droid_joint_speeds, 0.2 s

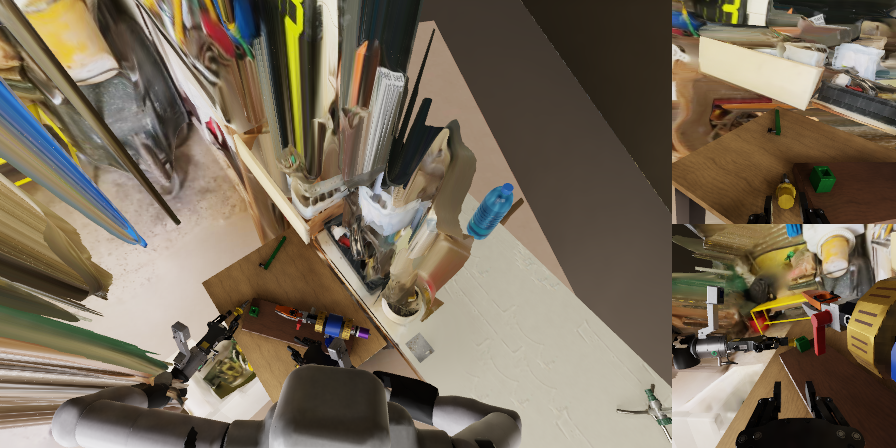R joints 14 35 -83 -99 41 -20 -8, 256 133 25, 46 88 -13, 82 -48 -33, 28. L joints -24 73 99 -81 -92 -57 -25, 342 345 -26, 84 -47 -25, -42 -87 25, 31. Camera 37 12 1202, 47 2 -88, 5 -100 1

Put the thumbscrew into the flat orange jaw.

[0.00, 0.00, 0.00, 0.00, 0.00, 0.00, 0.00, 0.61, -0.04, -0.05, -0.01, 0.03, 0.03, 0.05, 0.05, 0.57]
